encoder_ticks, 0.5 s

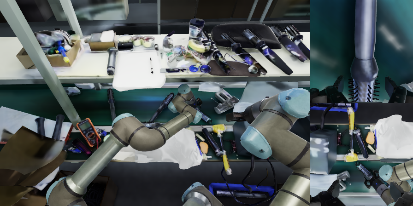R joints 44 -127 111 -96 -71 -42, 372 -367 427, 47 0 -88, -1 100 -1, 88. L joints 47 -20 37 -132 -105 96, 755 -312 10, 13 -46 -88, 59 -68 44, 74. Camera -48 -27 997, 67 4 -74, 4 -100 -2
2554,599,3314,959,1240,1573,88,2583,1826,2464,548,856,3140,74

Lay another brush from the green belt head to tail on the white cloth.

2554,599,3314,959,1240,1573,88,2578,1857,2429,552,858,3135,75
